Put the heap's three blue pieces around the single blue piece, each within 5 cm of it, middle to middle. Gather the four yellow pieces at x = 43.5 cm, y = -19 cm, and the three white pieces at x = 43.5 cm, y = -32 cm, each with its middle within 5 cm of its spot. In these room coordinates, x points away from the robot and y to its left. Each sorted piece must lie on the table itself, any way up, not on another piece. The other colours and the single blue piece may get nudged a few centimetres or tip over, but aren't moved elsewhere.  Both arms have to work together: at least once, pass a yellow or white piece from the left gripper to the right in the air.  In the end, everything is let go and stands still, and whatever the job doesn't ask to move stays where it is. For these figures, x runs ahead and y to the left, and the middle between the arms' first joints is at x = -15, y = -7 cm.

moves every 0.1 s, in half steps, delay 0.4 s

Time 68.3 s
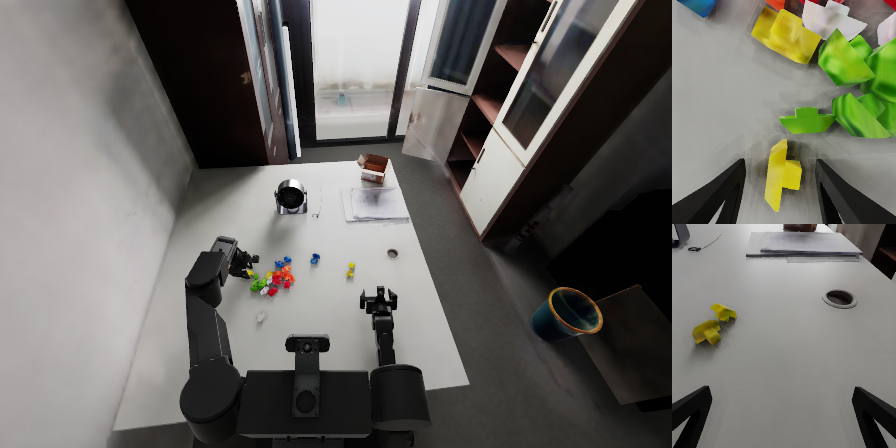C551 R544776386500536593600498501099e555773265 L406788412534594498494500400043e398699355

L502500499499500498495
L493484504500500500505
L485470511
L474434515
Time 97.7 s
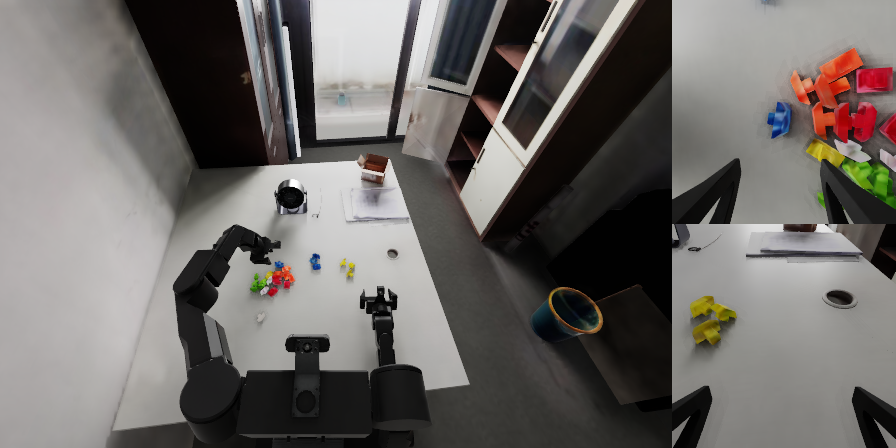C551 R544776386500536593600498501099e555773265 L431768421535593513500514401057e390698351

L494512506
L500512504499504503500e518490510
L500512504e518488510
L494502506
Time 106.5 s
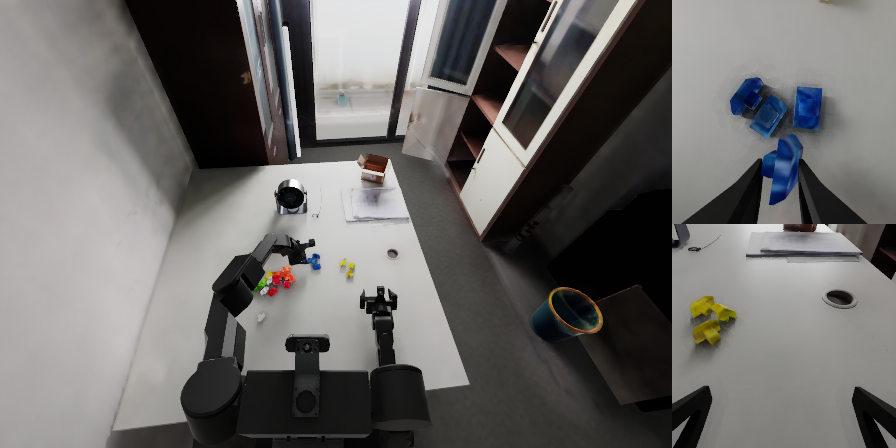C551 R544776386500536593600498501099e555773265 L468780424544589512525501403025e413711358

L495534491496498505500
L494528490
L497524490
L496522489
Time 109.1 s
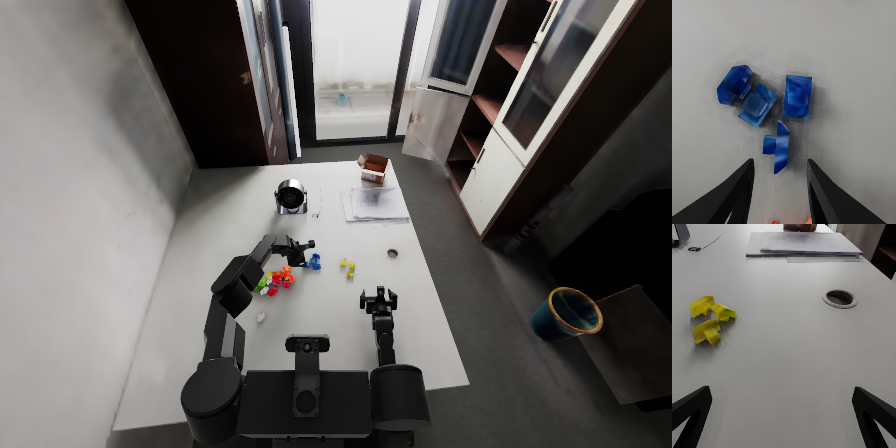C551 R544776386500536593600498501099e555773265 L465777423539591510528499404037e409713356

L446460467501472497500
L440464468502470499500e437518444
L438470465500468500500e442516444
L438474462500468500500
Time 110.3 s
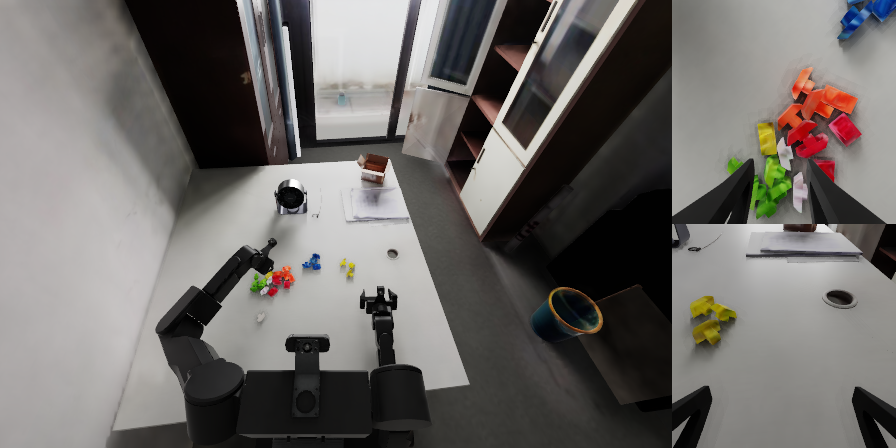C551 R544776386500536593600498501099e555773265 L430766407521593529581500441037e374721329

L496516505
L494522501e498492504
L490522503497494499500e499490505
L490516503
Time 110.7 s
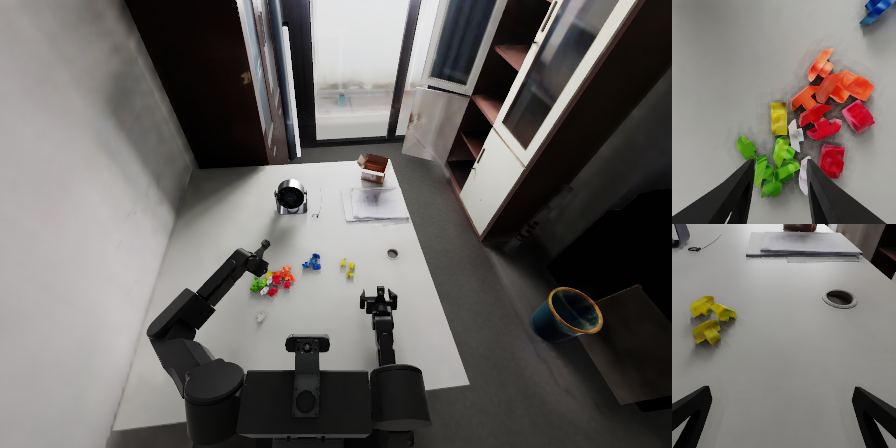C551 R544776386500536593600498501099e555773265 L425766405517594530585501447037e370719327

L488504514
L489502513
L487500510
L491498508
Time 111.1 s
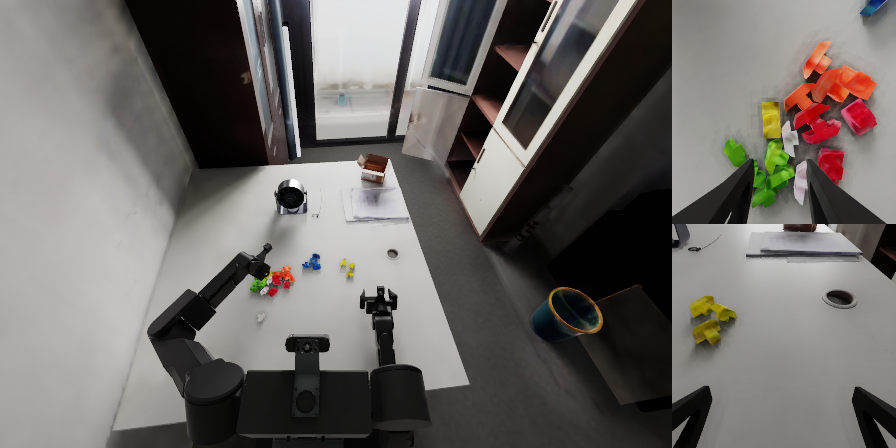C551 R544776386500536593600498501099e555773265 L426771404518594529585500447037e371719327

L491498508
L491496508
L492496507
L492496507
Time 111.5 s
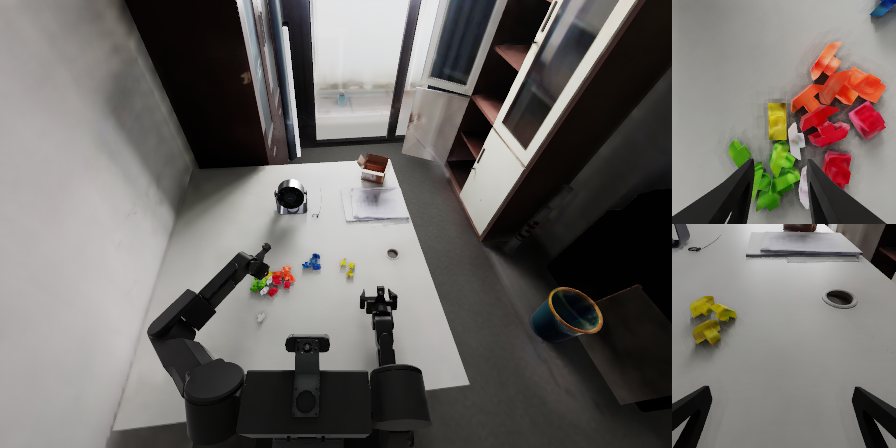C551 R544776386500536593600498501099e555773265 L425772405517594530586500448037e371719327

L494496506
L496494505
L499496503
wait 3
L503520510500498500486
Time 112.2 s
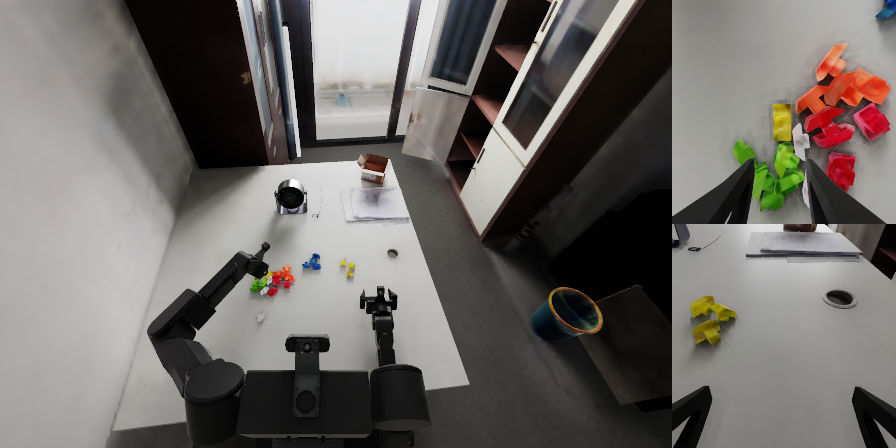C551 R544776386500536593600498501099e555773265 L424771405517594530586501449037e371719327

L507540517500496500486
L507536512498498501493
L512536505
L507536505
L504532502
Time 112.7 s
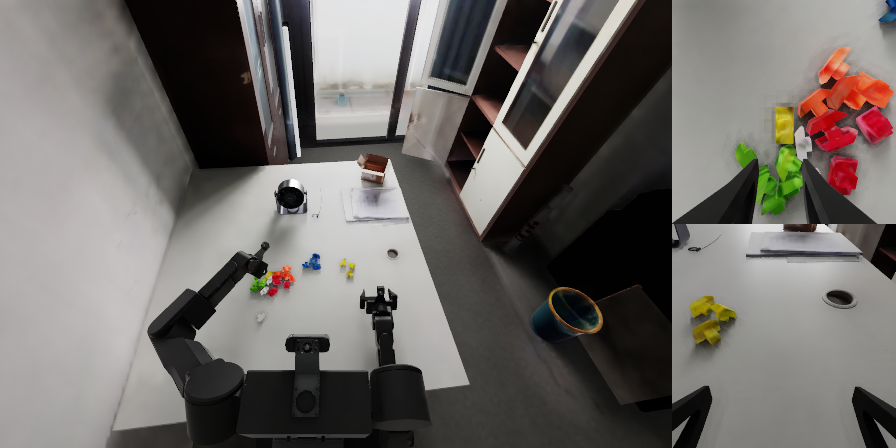C551 R544776386500536593600498501099e555773265 L424773407517594531587500450026e371719328

L507532500
L506532499
L507532496
L509530495
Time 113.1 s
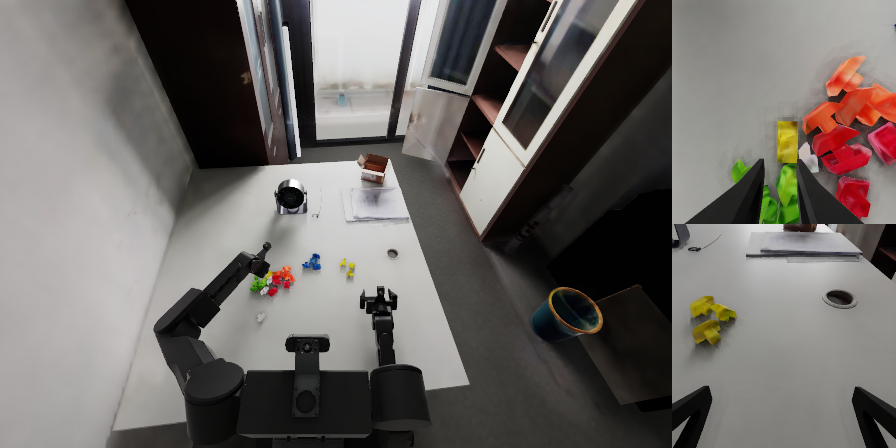C551 R544776386500536593600498501099e555773265 L425777410517593531587500451023e374721330

L508528498
L506528499
L505524497
L504522495
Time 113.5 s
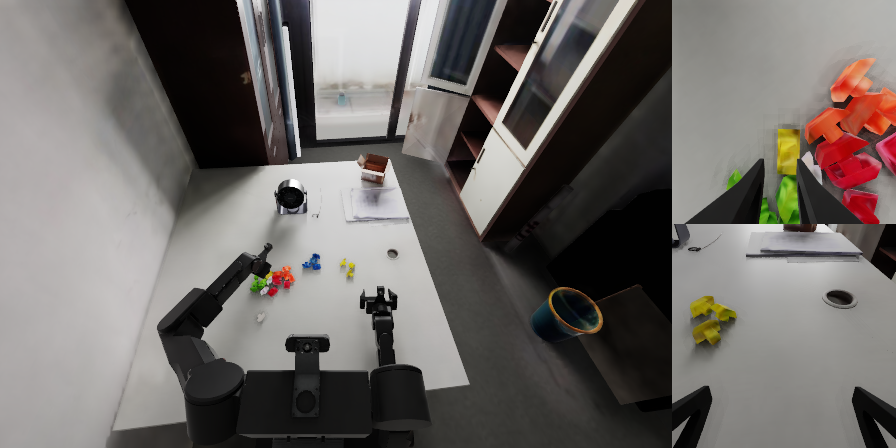C551 R544776386500536593600498501099e555773265 L425780411517593531587500451023e375722331

L507522496
L508520493
L507518491
L507518491
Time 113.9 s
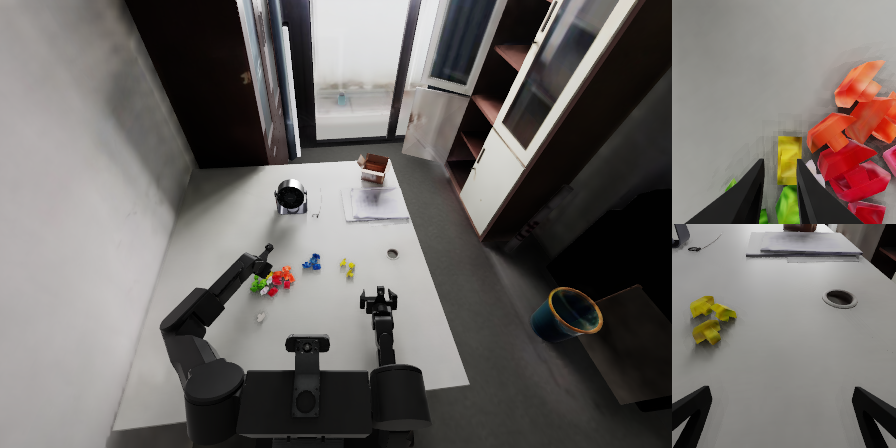C551 R544776386500536593600498501099e555773265 L426783412517593531587500451023e377722331

L507516491
L507516491
L507516491
L506516490
L506516490
L506516490
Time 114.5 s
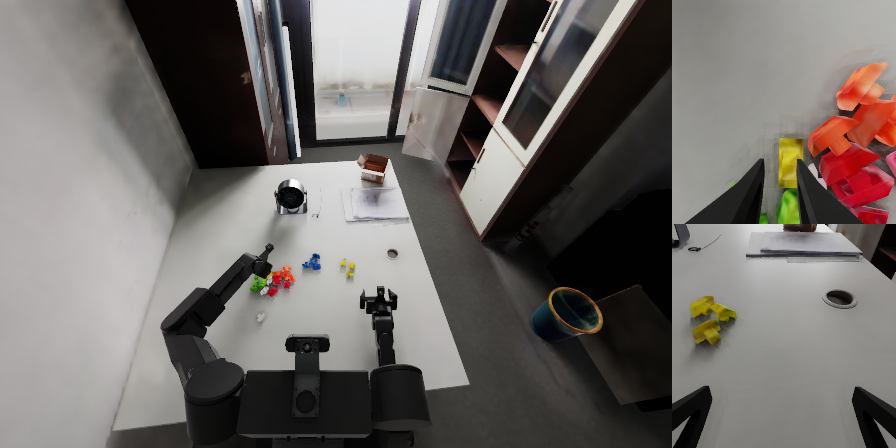C551 R544776386500536593600498501099e555773265 L426783412517593531587500451023e377723332

L506516490
L506516490
L506516490
L506516490
L504516491497500502486
L504516491496500500486
L501516490498500501492
L494516490
L493516488
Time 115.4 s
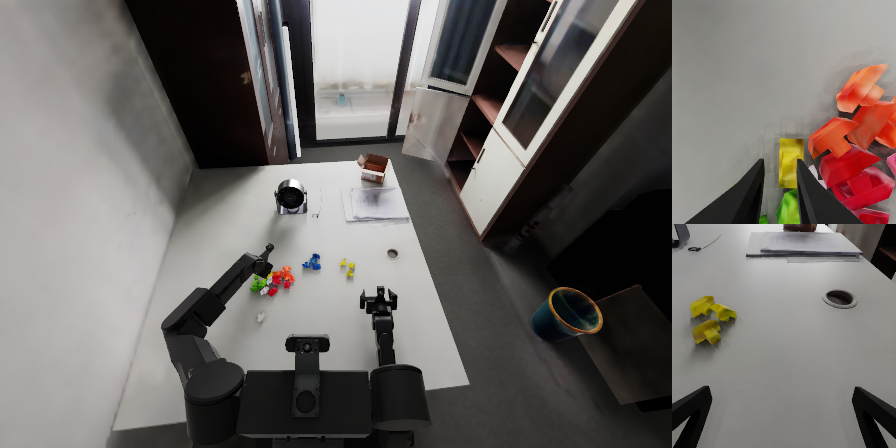C551 R544776386500536593600498501099e555773265 L426783412517593532587501451020e377723332

L495516487
L494498494
L493484500
L488446491
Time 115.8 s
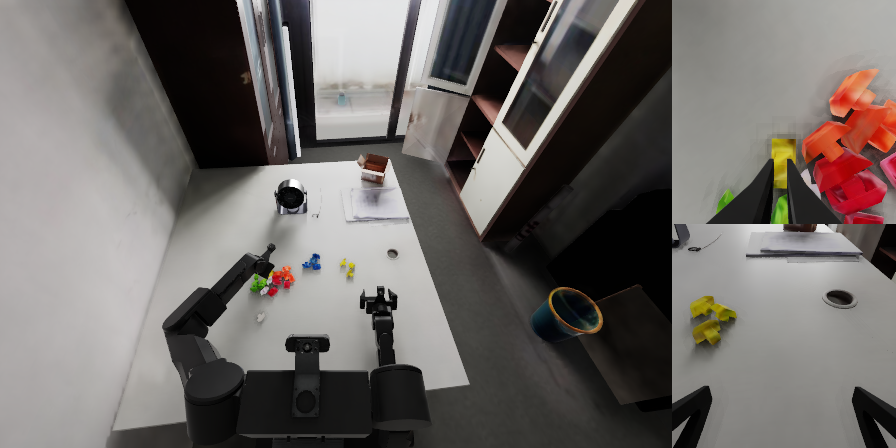C551 R544776386500536593600498501099e555773265 L428783413518593532587501450009e378723332

L485410486
L491418496505502497500
L489440513510502497500
L495462515507500496500
L493470511
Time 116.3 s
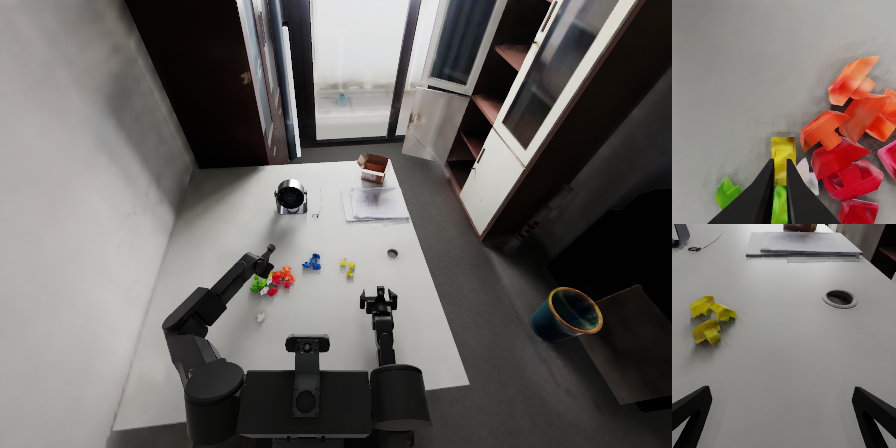C551 R544776386500536593600498501099e555773265 L427782409515595527587500450008e377723332

L493472511
L493472511
L492474510
L495480507
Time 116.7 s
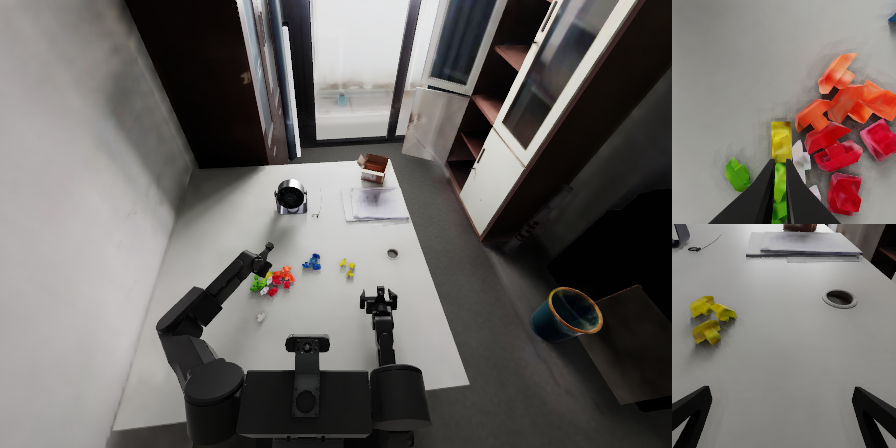C551 R544776386500536593600498501099e555773265 L426776408516595528586500450008e375721331

L499492503
hold
hold
hold
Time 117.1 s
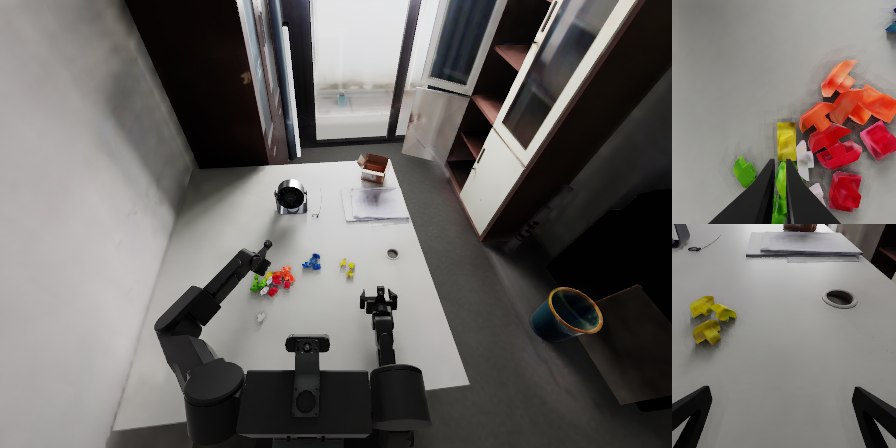C551 R544776386500536593600498501099e555773265 L425774410516594530587500450008e374720330

L500498500500500500540
L500500500500500500540
L500500500500500500540
L498500501500500500528
L498500501500500500517
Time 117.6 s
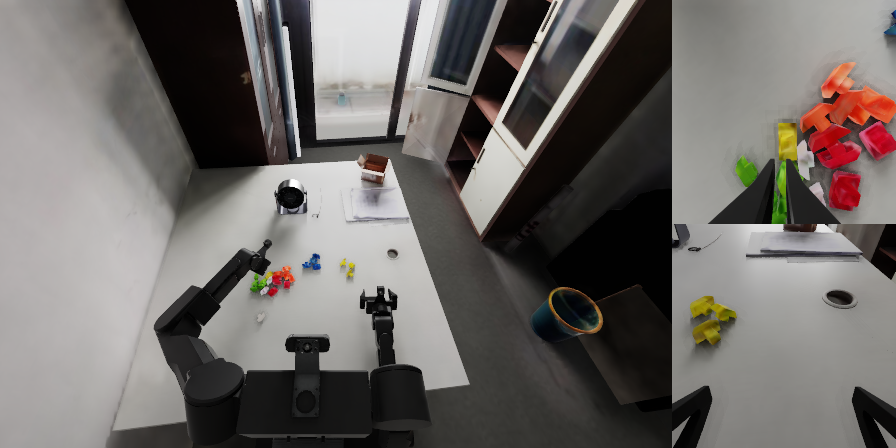C551 R544776386500536593600498501099e555773265 L426773410517594530587500450014e374719330

L498500501500500500506
hold
hold
hold
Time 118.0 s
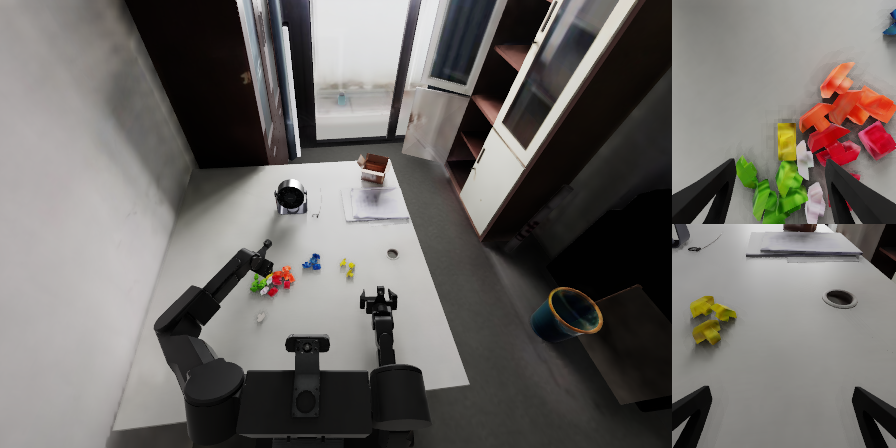C551 R544776386500536593600498501099e555773265 L426773410517594530587500450066e374719330

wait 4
L499504494500498500460
L497508488500496500460
L496514481498496501466
L499520475498498501487
L503522477
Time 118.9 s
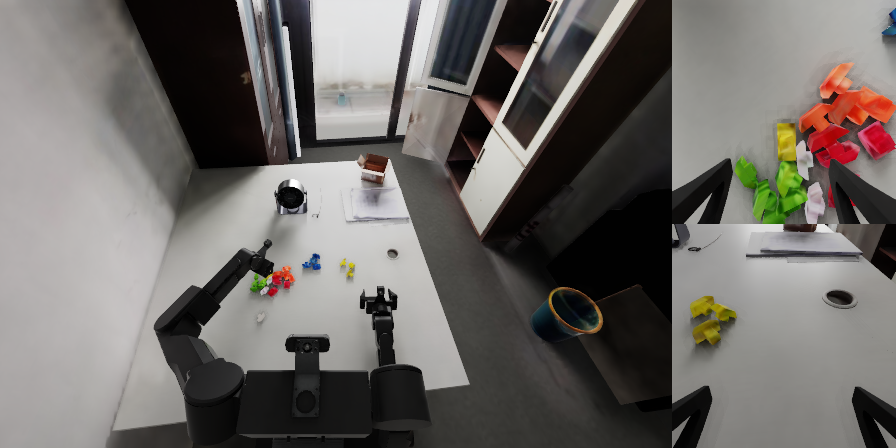C551 R544776386500536593600498501099e555773265 L426773410517594530587500450062e374719330

L505522485
L504522495
L505526497
L507532496
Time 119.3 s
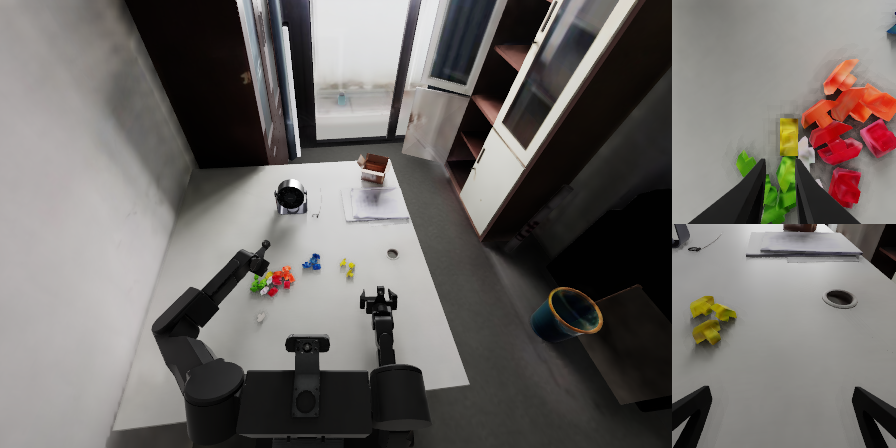C551 R544776386500536593600498501099e555773265 L425773408516594531588500452021e373719329

L501532495
L508528493
L509524492
L512522493
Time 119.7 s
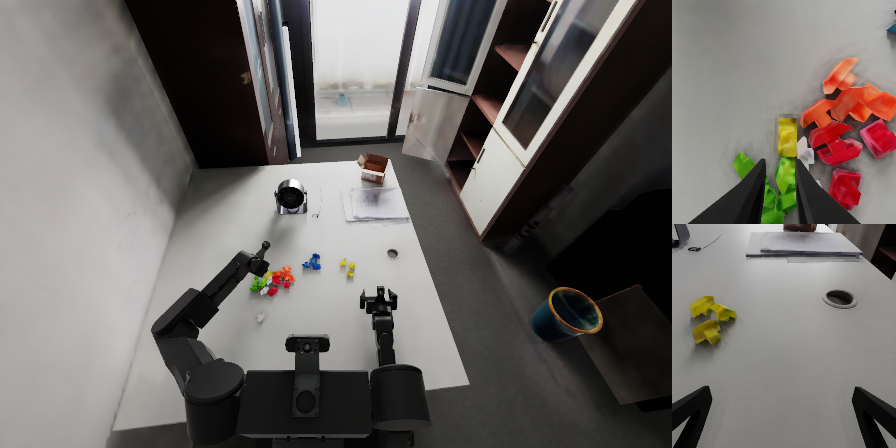C551 R544776386500536593600498501099e555773265 L424774409517593532588500453021e372720329

L509522492
L509522492
L509518492
L504510495
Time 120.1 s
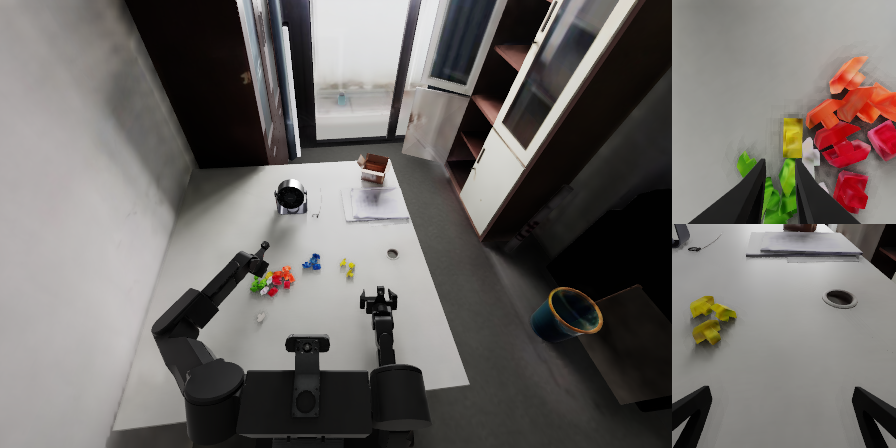C551 R544776386500536593600498501099e555773265 L424775409516593532589500454021e373720329

hold
hold
hold
L501490495
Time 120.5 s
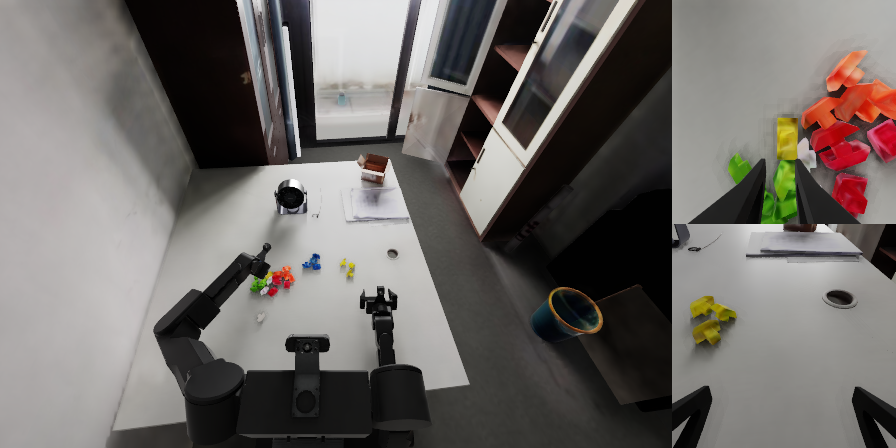C551 R544776386500536593600498501099e555773265 L425777408516594531588500453021e373721329

L501478490500502500500
L503486494
L504494500
L499504503
L499508503
L494510501
L497508499
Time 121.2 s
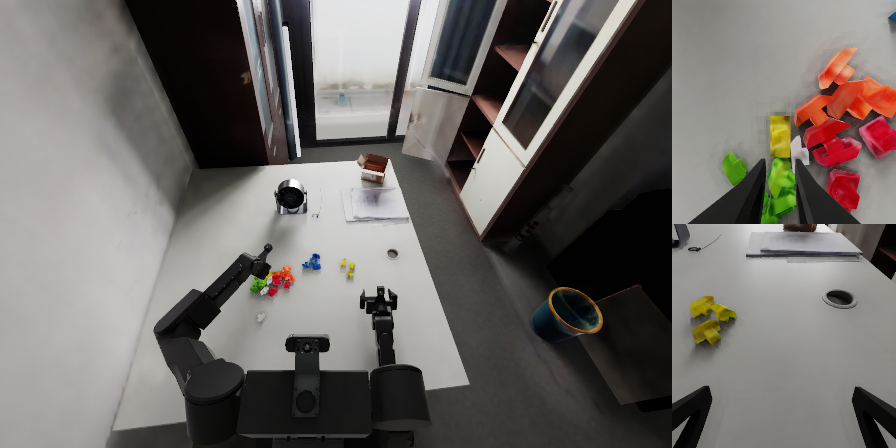C551 R544776386500536593600498501099e555773265 L426777407516594530588500452021e373721329

L500502500
hold
hold
L502506503
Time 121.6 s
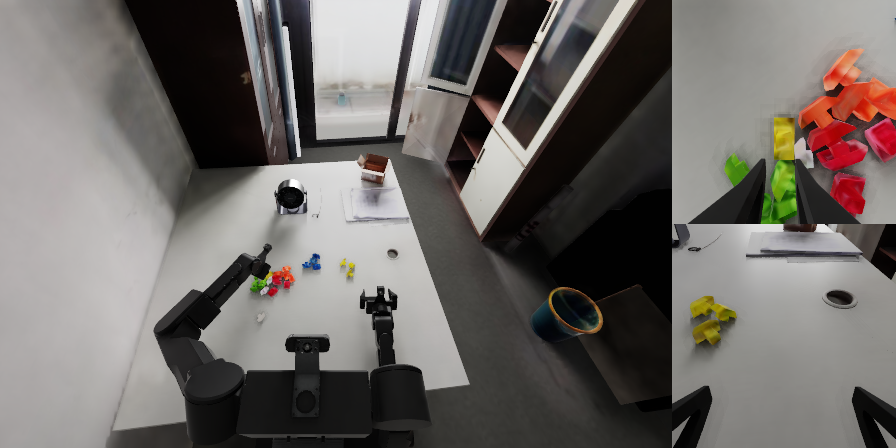C551 R544776386500536593600498501099e555773265 L425778408516594531588500452021e373721329

L503512505
L503520505
L503524505
L501522502
L501518502
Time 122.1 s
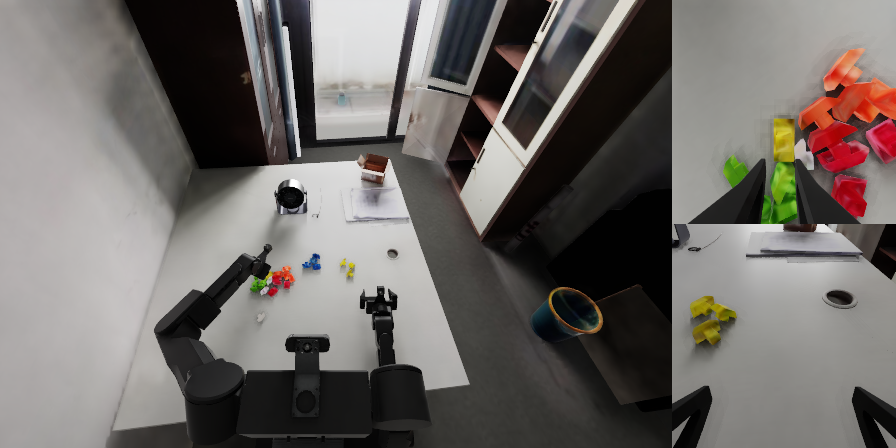C551 R544776386500536593600498501099e555773265 L426778408516594531588500452021e374722329

L500514504
L501514506
L500512504
L499510503
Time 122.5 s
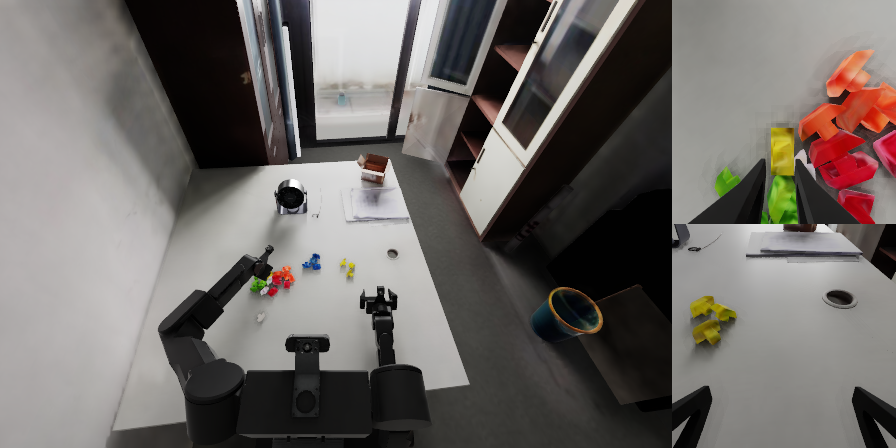C551 R544776386500536593600498501099e555773265 L426782409516594531588500452021e376723330

L499510503
L499508503
L500504500
hold
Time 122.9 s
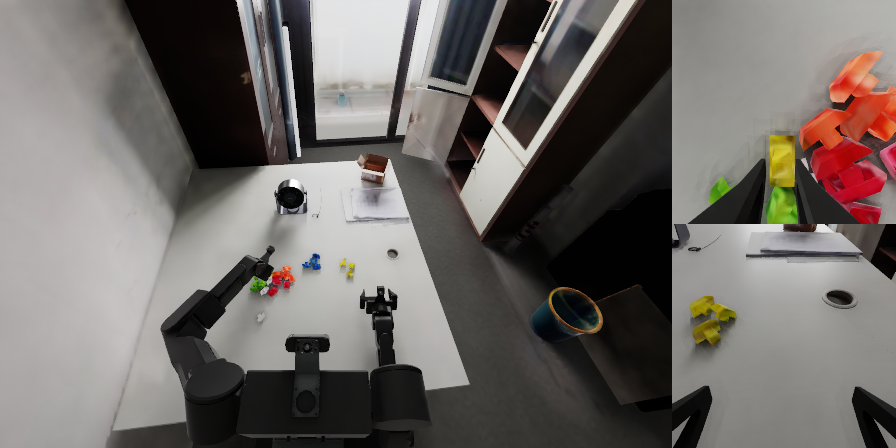C551 R544776386500536593600498501099e555773265 L427784410516594531588500452021e377724331

hold
hold
L499500498500502500488
L499500498500502500488
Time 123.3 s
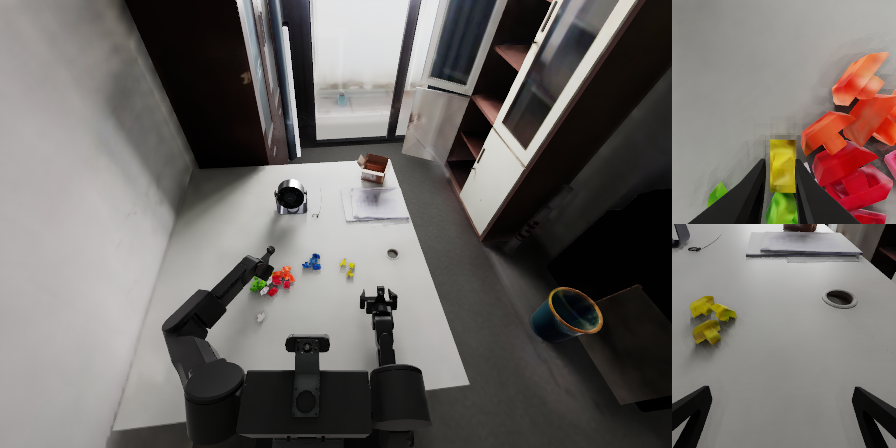C551 R544776386500536593600498501099e555773265 L427785410516594531588500452021e377724331

L497500499500500500493
hold
hold
hold
L497484506500500500505
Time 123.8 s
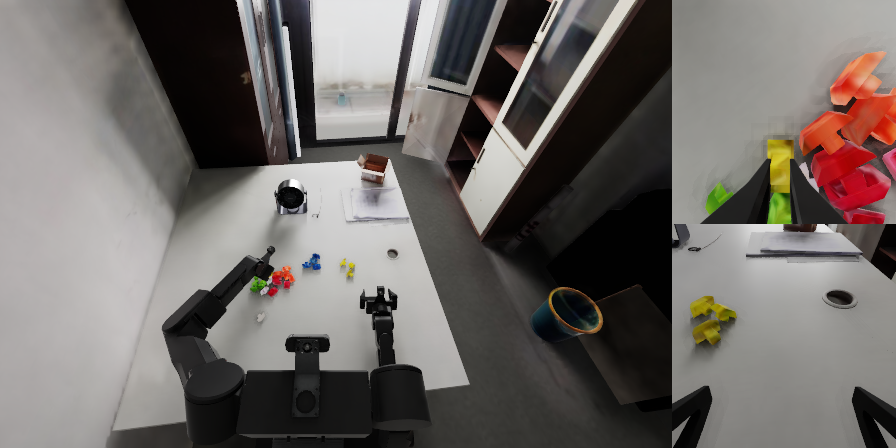C551 R544776386500536593600498501099e555773265 L427785410517594530587500451013e377724331

L498468513
L495432503
L493400495
L496414500508502498500
L499448510508502498500
L506478506
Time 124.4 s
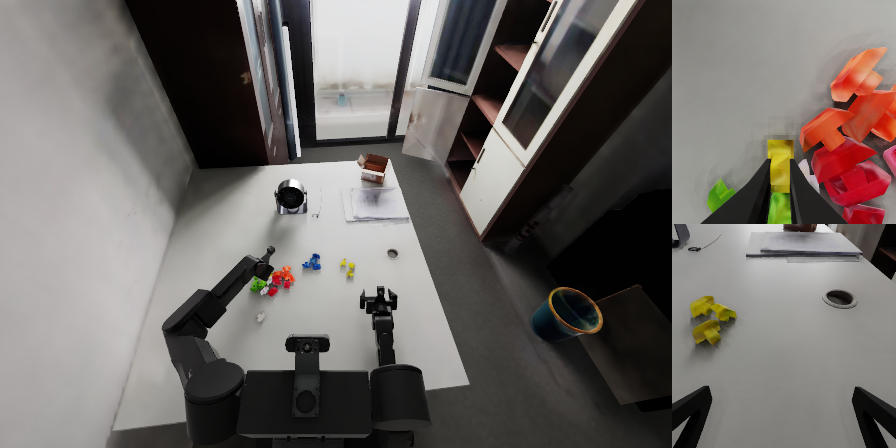C551 R544776386500536593600498501099e555773265 L427785409515595528587500451013e377724331

L505484504
L507484505
L507484505
L505484504
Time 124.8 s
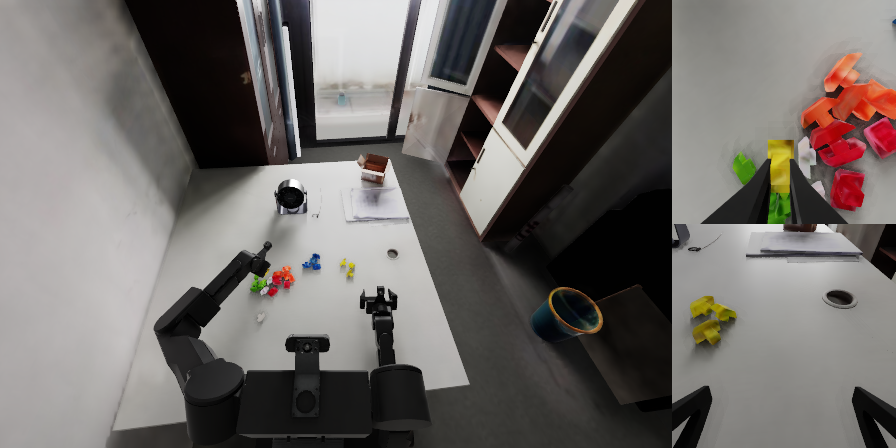C551 R544776386500536593600498501099e555773265 L425775408515594529587501451013e374720330

L503486505
L502490503
L499496503
hold
hold
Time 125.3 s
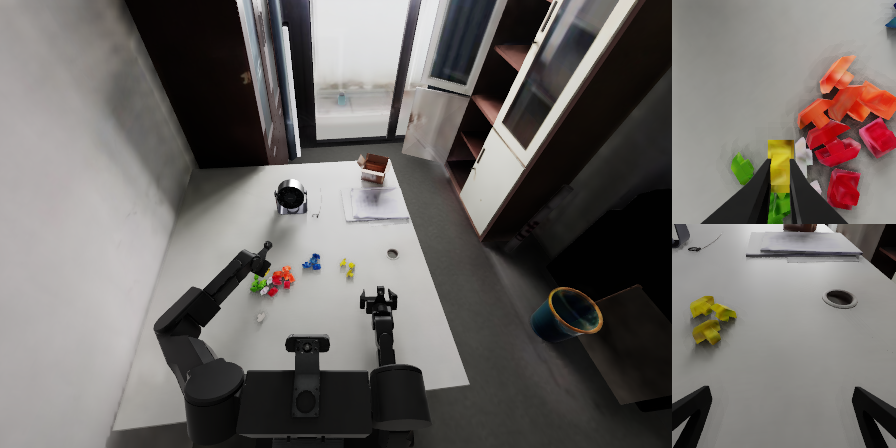C551 R544776386500536593600498501099e555773265 L426774409516594530587501451013e374720330

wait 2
L526500501503500498500
L552500502505502497500
L579502500506508494500
L598504501506512494500
L582508498505510497500
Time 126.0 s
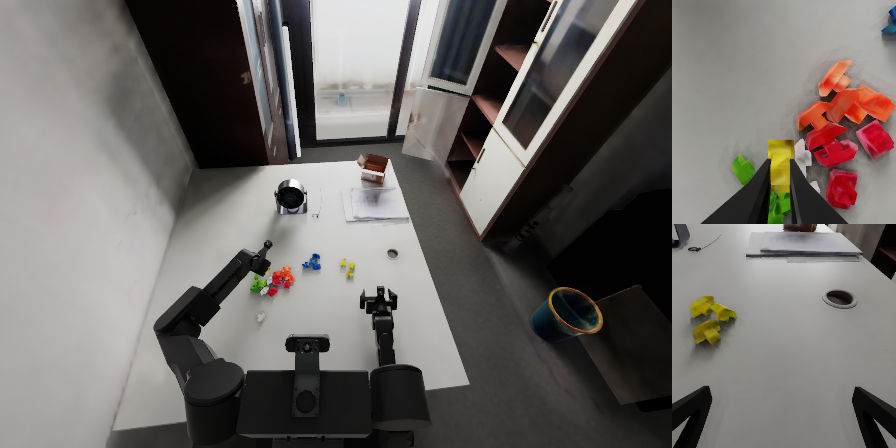C551 R544776386500536593600498501099e555773265 L426773409516594530587501451013e374720330

L577510497506508499500
L577510497506508499500
L582510494505510497500
L585510494505510497500
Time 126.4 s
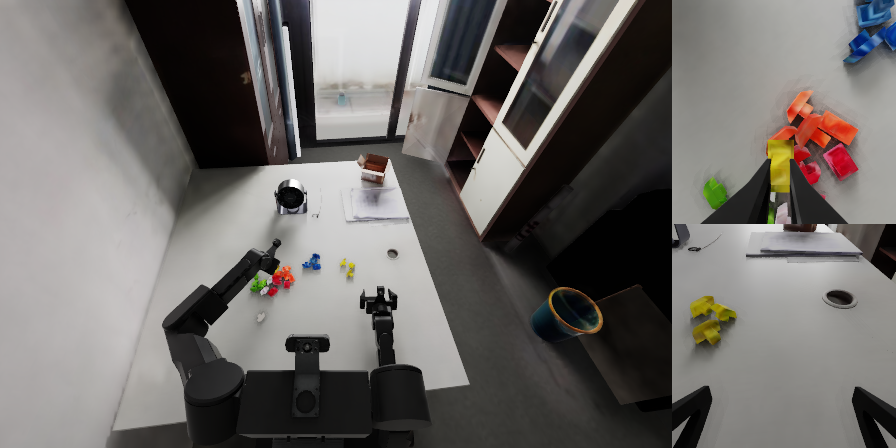C551 R544776386500536593600498501099e555773265 L438771410521592533586499449013e379722333

L583510495505508497500
L579512496505508497500
L580512495505508497500
L577514497504506500500
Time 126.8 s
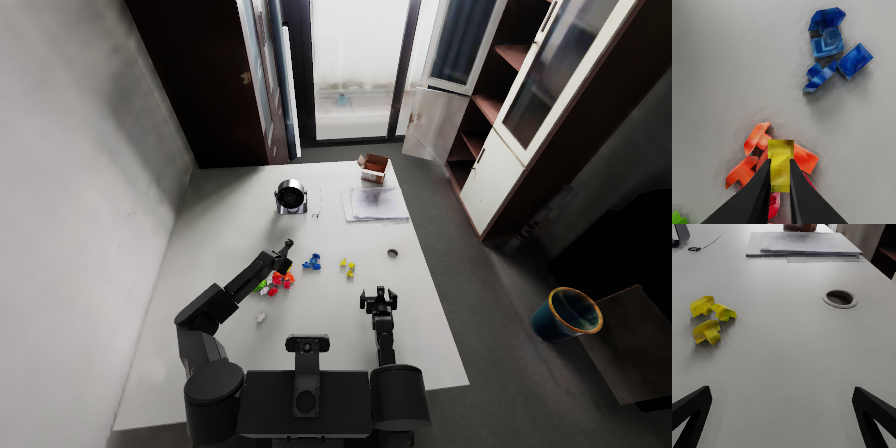C551 R544776386500536593600498501099e555773265 L451771411524590537584499446013e385725337

L574514496503508498500
L576514499503508498500e555526512
L571512502504504500500e557526511
L572512500502504496500
